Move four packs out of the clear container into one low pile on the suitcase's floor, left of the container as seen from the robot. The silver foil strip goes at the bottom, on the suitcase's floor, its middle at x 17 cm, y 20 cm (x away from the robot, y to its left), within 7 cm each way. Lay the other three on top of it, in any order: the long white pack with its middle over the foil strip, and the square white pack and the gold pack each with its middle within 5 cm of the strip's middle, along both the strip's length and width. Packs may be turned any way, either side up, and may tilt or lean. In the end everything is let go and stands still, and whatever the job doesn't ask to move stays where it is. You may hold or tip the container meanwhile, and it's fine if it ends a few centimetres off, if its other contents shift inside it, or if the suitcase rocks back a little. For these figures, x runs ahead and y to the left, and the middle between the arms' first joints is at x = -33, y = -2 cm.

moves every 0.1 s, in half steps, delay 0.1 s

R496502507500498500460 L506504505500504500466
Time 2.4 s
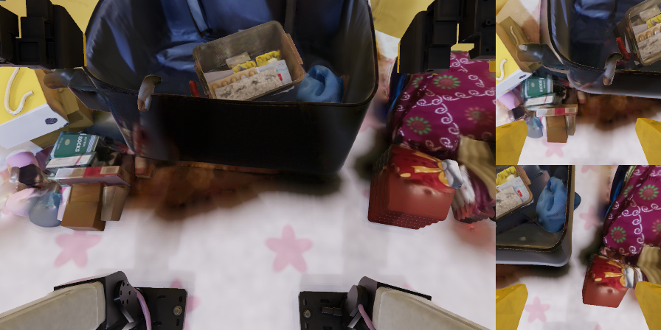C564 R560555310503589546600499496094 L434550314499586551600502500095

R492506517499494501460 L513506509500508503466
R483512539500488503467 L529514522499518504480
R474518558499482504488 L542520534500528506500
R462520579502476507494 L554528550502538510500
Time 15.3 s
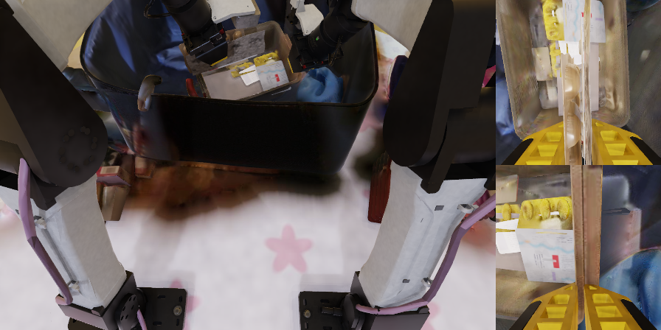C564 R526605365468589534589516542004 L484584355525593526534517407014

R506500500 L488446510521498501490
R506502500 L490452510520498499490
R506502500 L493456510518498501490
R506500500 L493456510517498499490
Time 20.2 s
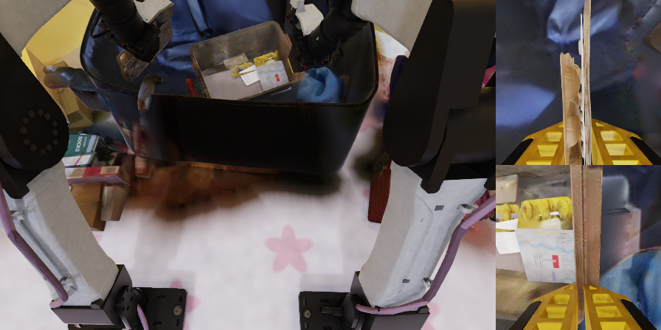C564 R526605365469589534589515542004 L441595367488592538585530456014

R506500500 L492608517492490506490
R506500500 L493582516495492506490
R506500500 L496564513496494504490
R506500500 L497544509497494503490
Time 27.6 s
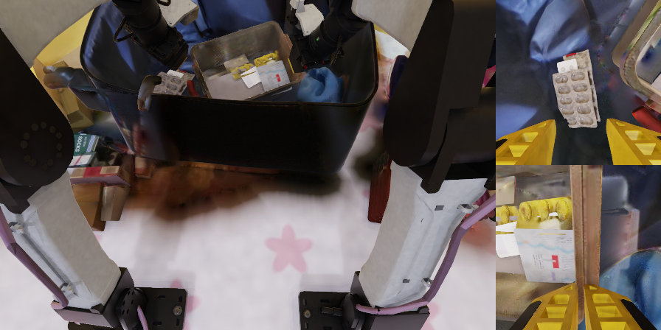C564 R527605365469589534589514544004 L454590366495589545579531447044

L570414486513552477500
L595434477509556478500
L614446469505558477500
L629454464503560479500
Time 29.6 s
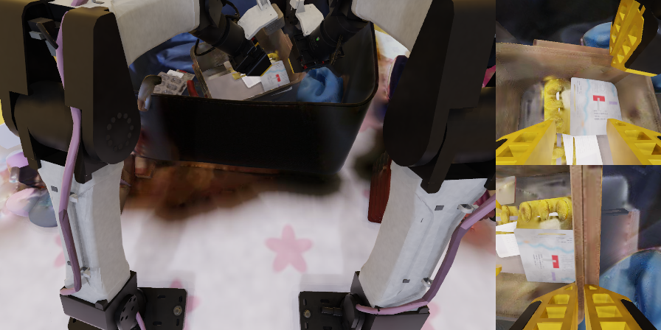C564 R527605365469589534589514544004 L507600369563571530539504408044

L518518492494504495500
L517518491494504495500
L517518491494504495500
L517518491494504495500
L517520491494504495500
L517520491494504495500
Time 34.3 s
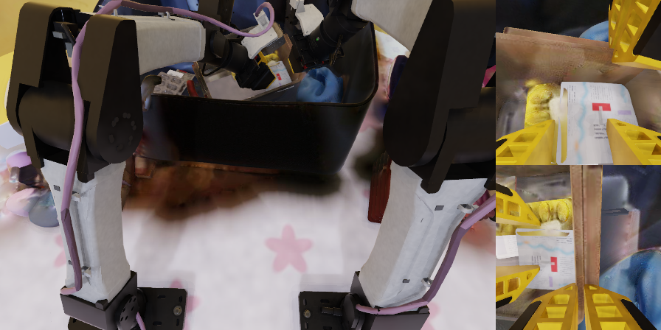C564 R527605365469589534589514544004 L511608369571563533538505408044

L506502479481500491500
L509502473477500489500
L507502471486508495500
L505502469493518502500
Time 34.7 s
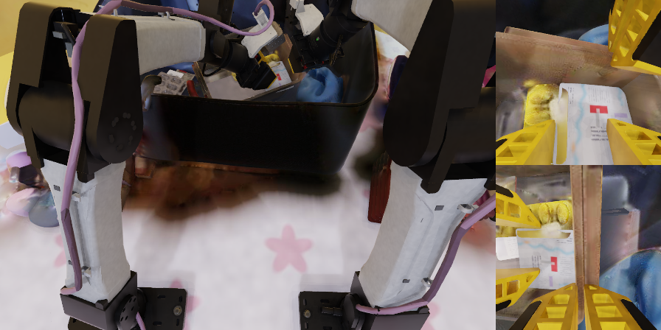C564 R527605365469589534589514544004 L512608369572562532539501408044

L503500467504528507500
L503500465513536512500
L504498466517540514500
L504496466517540514500
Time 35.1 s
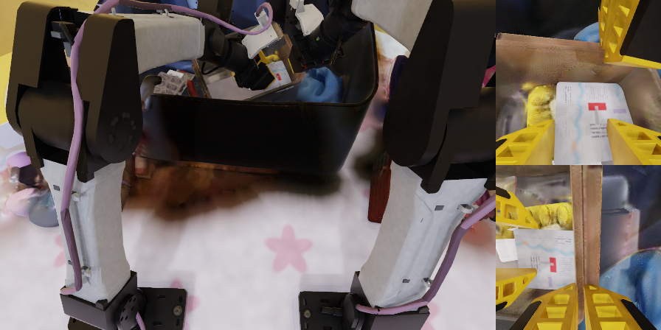C564 R527605365469589534589514544004 L511608368572563530532509406045

L506492464506530508500
L507490466494522503500
L510486466479508494500
L513484466467498488500
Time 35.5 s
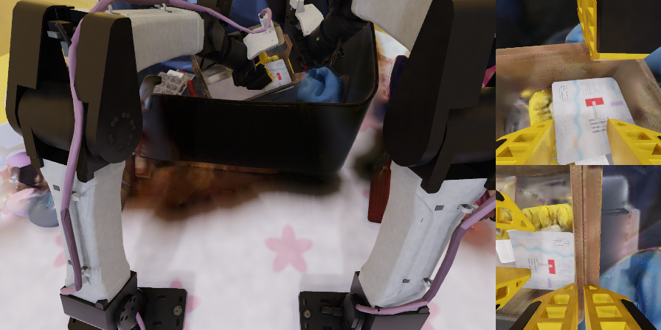C564 R527605365469589534589514544004 L511606367571565528521518404045

L514486467457488485500
L514488470450480481500
L516490471445478476500
L516492471442476474500
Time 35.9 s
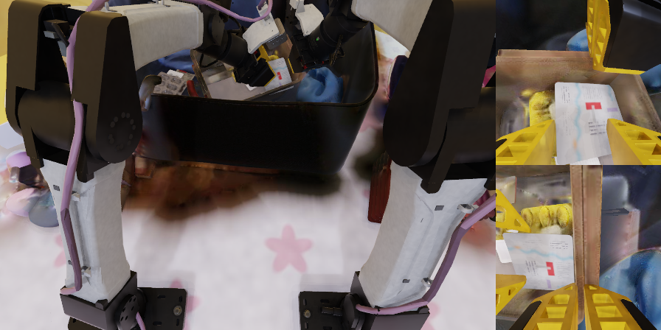C564 R527605365469589534589514544004 L512604367572564526529505405045

L514494470445480465500
L514496470448486459500
L513502468456492459500
L512500470463498463500
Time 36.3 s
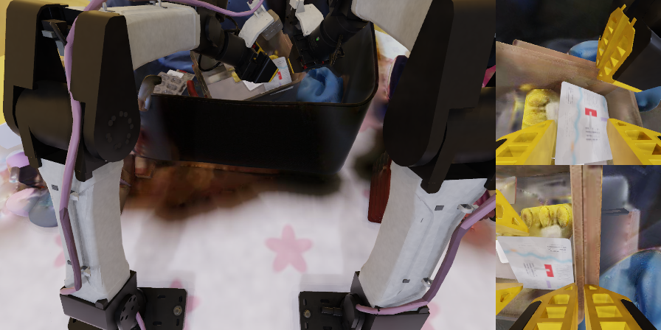C564 R527605365469589534589514544004 L512604366578559522540481410045

L509492487481500474500
L508482497492500482500
L501488501497500489500
L499494501498500493500
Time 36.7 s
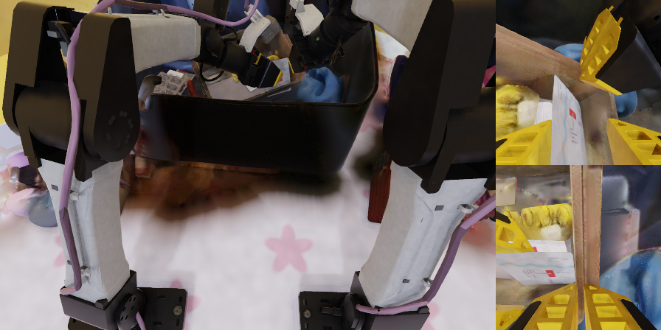C564 R527605365469589534589514544004 L514604362584552516538466414045

L497494500
L496496502
L496496502
L496496502
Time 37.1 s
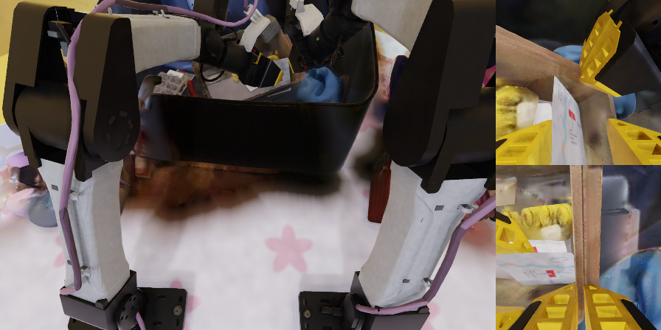C564 R527605365469589534589514544004 L515604362584551516537465414045

L496496502
L496496502
L496496502
L496498502
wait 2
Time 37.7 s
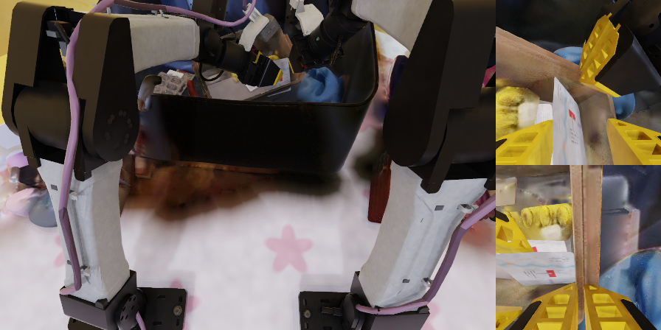C564 R527605365469589534589514544004 L514603363585550516537465414045

hold
hold
L501502499500500500492
L503502497500500500492
L505504494500502500489
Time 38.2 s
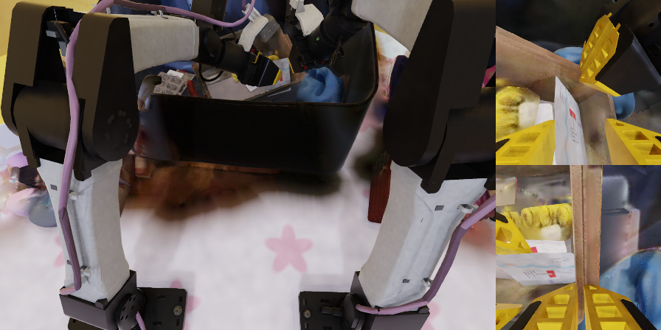C564 R527605365469589534589514544004 L514603363585550516537465414040

L508506494501502501493
L510506495503502503484
L510508495504502504484
L507508498504502504485
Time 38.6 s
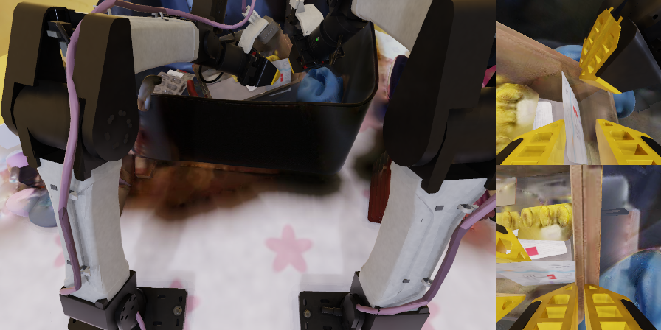C564 R527605365469589534589514544004 L514604362585550516537464414022

L506510500507502504489
L506510500509502505491
L506510500509502508494
L497502497506504514500
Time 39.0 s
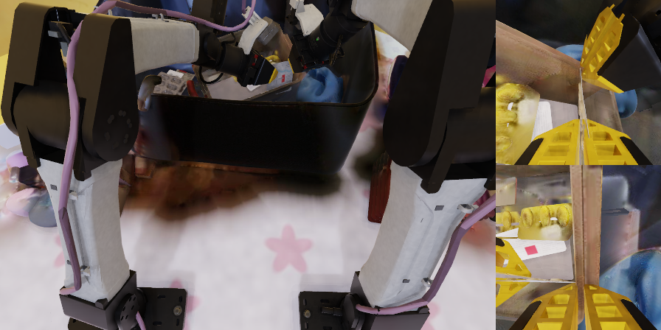C564 R527605365469589534589514544004 L514604363585550517537466413001

L488494492504506520500
L474478490501508528500
L460464487500508535500
L449442485504508539500
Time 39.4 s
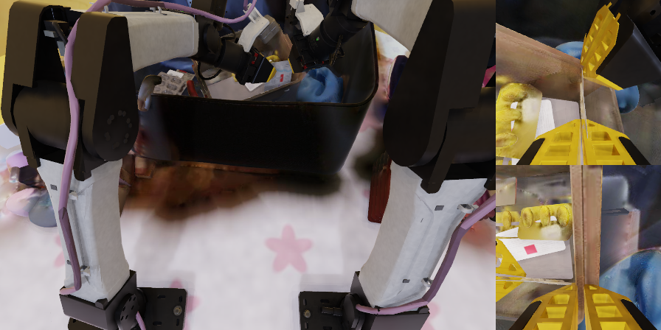C564 R527605365469589534589514544004 L513603362582555516537470412000

L434428480510506542500
L423418477516504542500
L417400475521504542500
L428396477524504536500
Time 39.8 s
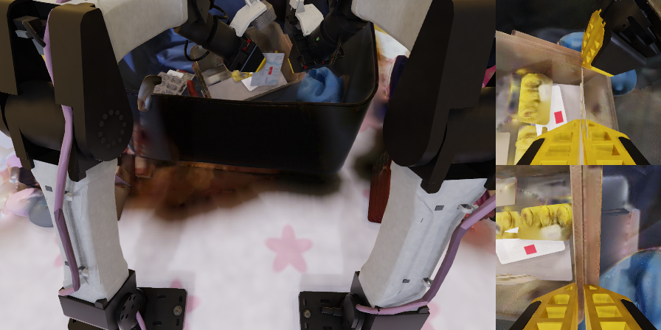C564 R527605365469589534589514544004 L505596362573567515538478410000

L441404481521506530500
L460436482515504522500
L474464484508504518500
L482480484505502513500
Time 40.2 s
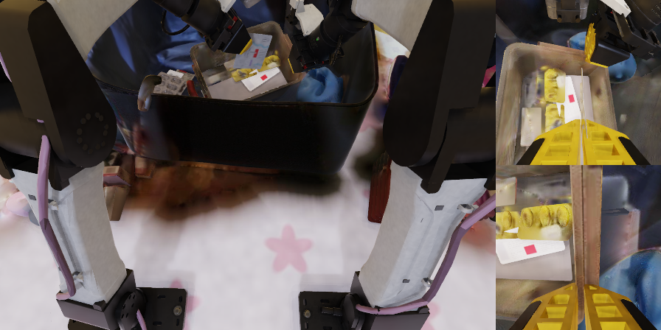C564 R527605365469589534589514544004 L499584361566572520538490408000

L487478488505502510500
L490472490506502508500
L491472492507500507500
L490472493507500507500
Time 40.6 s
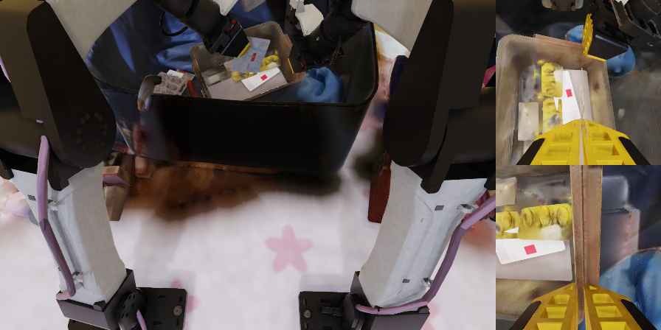C564 R527605365469589534589514544004 L498585360565574518538490408000

L491470495509500505500
L491470495509500505500
L491470495509500505500
L491470495509500505500
L491470495509500505500
L491470495509500505500
L494472495507500504500
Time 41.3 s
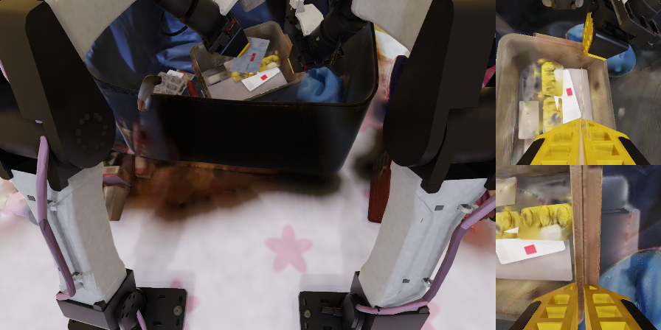C564 R527605365469589534589514544004 L497585360564575519538491408000

L496478496504502504500
L497490497
hold
hold
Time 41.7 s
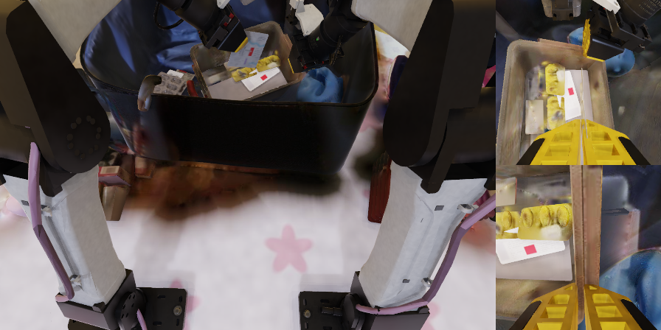C564 R527605365469589534589514544004 L497581359563575521538494408000

hold
hold
hold
L501504501
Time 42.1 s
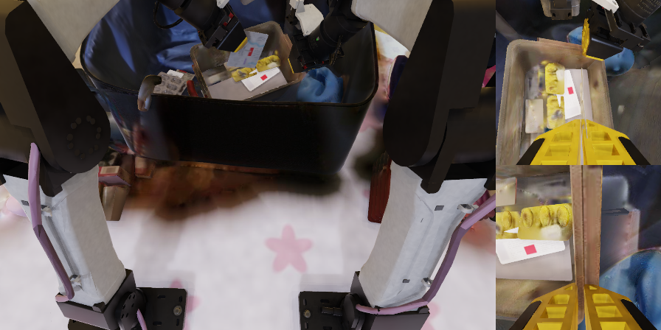C564 R527605365469589534589514544004 L496581359563575521538494408000

L501506501
L501508501
L501508501
L501508501
L501508501
L501508501
R503500500500502500534 L494508503500496503500
R503500500500502500534 L485508505502492504500
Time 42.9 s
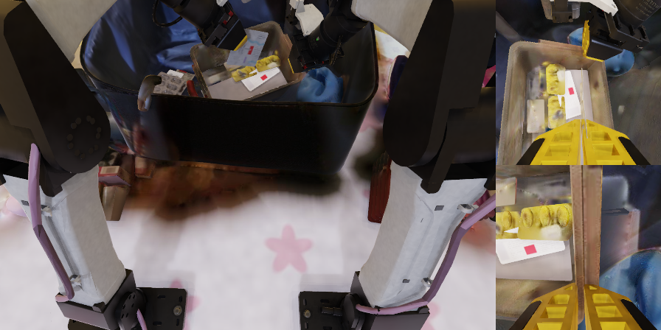C564 R527605365470589534589514544008 L496580359563575521538495408000

R503500500500502500523 L465504508505484510500
R500494497 L448500512509476514500
R500488497 L424488517515464519500
R498486496 L412474522521458522500
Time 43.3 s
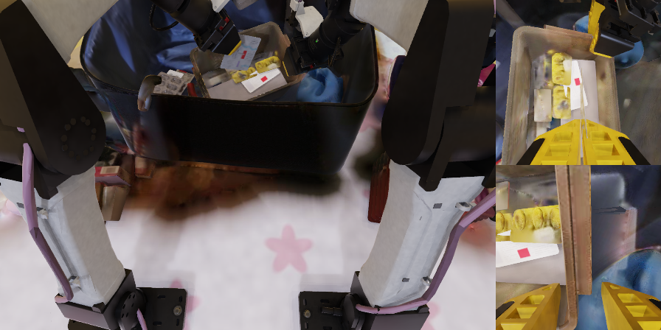C564 R528607366471590534590513542035 L492583360556579525543497410000

R498476496 L403468527524454525500
R498464496 L401472530524452527500
R498444496 L399480532522450529500
R498424496 L398484531521448528500
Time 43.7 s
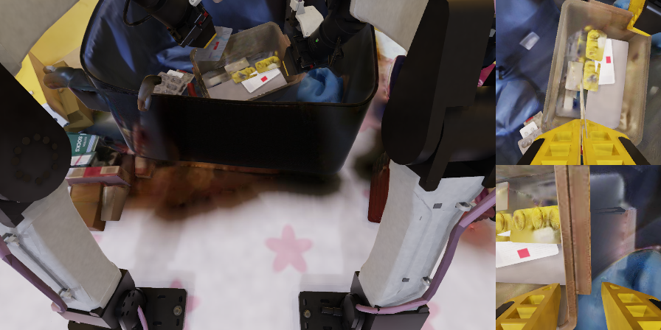C564 R528606366472590534590512542035 L478580362539582542559513420000

R503404491 L391486532519448526500
R508394480 L382482535519446523500
R520380464500502503500 L374486538515446519500
R529372448 L368492539510448515500
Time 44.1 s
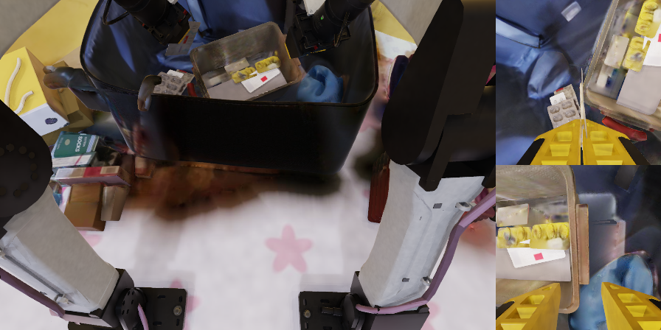C564 R528594368471589537590511543035 L463579366517583553572527436000

R544368423499506499500 L378516537507454510500
R559352407504512496500 L395538539506460505500
R568352386510518493500 L428576537506472503500
R572356376515522490500 L453610530504482498500
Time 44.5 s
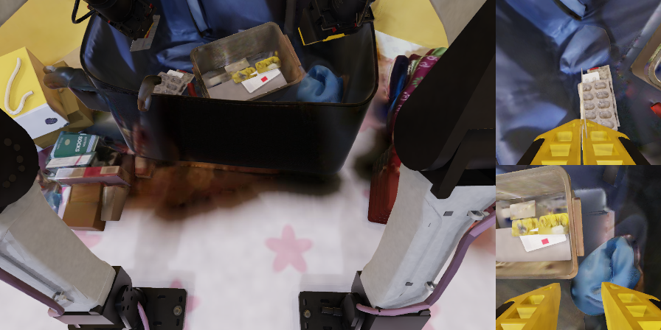C564 R534581361474590536592511538035 L444579370500581558582533453000

R569384376512524490500 L475626521506490497500
R567410387510524490500 L485616522511496494500
R551438416507518493500 L492588526518498492500
R539454435505514494500 L497566530524500492500
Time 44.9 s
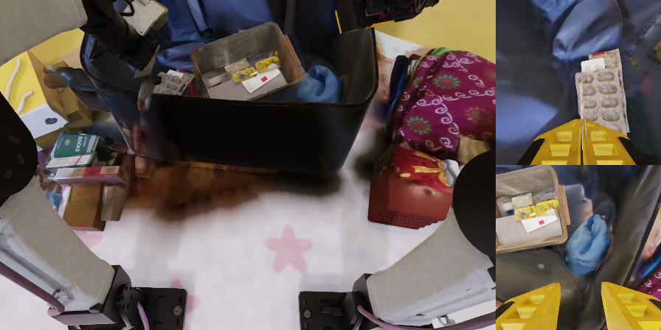C564 R544565345484588544596503528035 L440598369498583556584532456000

R521466454503508497500 L500548530524502492500
R510472466504506498500 L502540527521502492500
R506472473 L504526523515502492540
R505472474504502501500 L503520517511500494540
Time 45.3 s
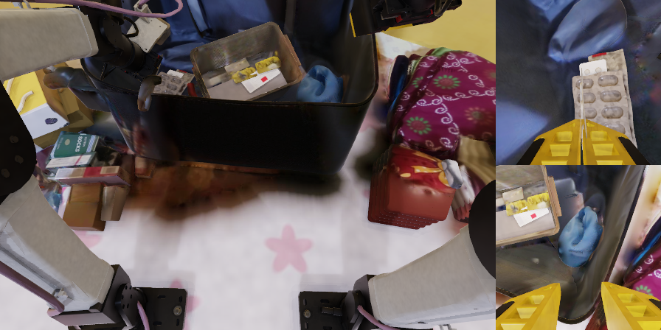C564 R547564341488589544597501524035 L439605371500579562584533458007

R502466477507502501500 L503518511507500496530
R502466477507502501500 L503520506503500497505
R502466477507502501500 L507522498499498499500
R502466477507502501500 L511522497496498499500
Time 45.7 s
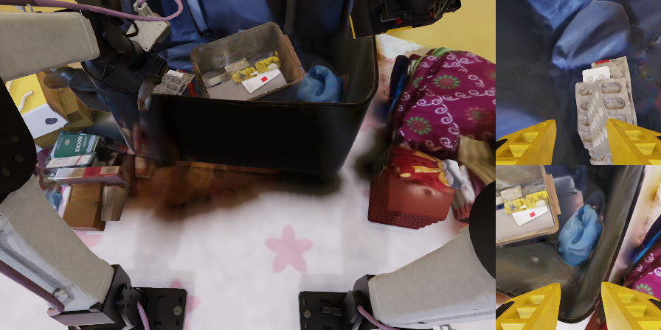C564 R547565340489589543597501524035 L439604372501576565584534459044

R502466477507502501500 L518516492490496502500
R502468480507500501500 L521514487486492503500
R502480486 L529498486483490506500
R501494493 L531484488483490506500
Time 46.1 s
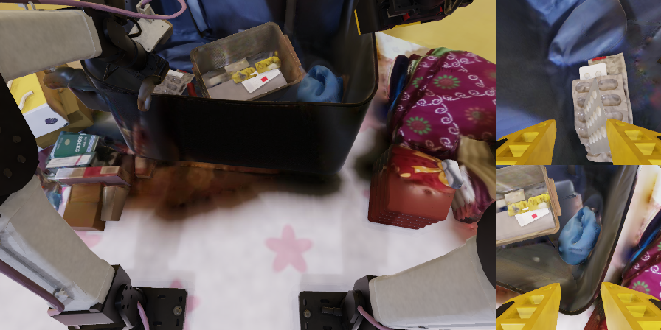C564 R548561338489588546597500523035 L441604371499578562584534458044

L521462484482488505500
R497504500 L512452478480488501500
R497504500 L504434466479488494500
R497504500 L501422455476490488500
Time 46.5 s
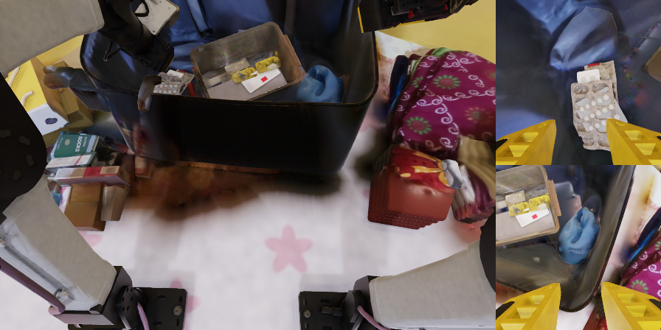C564 R548560338489588547597500523035 L445594371496581558584534458044

R497504500 L502420445475492482500
R499504501 L503420438478494477500
R499504501 L504444440479496478500
R497504500 L501460446481496479500
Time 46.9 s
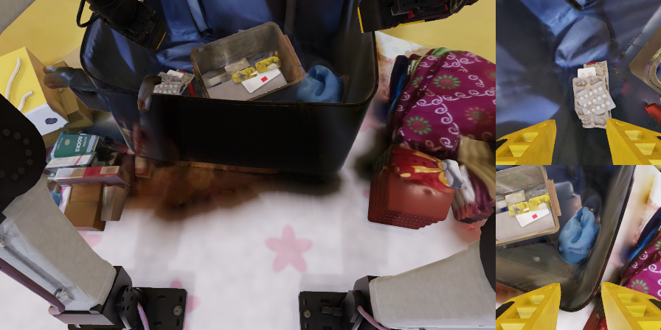C564 R548560338489588547597500523035 L445580367500585552586526457044

R499504501 L504476460487496485500
R497504500 L508484474494496489500
R497504500 L507494484497496492500
R499504501 L505492488500496494500
